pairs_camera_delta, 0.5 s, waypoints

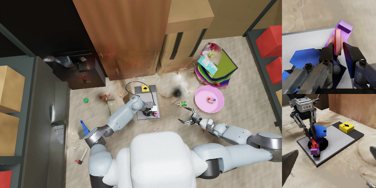R 299 143 1283, -79 -34 51, 53 -80 27, 101. L 109 155 1420, 48 31 82, -3 94 -33, 16. Camera 1493, -1 -34 -94

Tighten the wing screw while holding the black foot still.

R: position x=+0 y=+0 z=+0 grip=-1 | L: position x=-32 y=+33 z=-57 rotation rx=+2.7 ry=+0.3 rz=-17.0 grip=+1
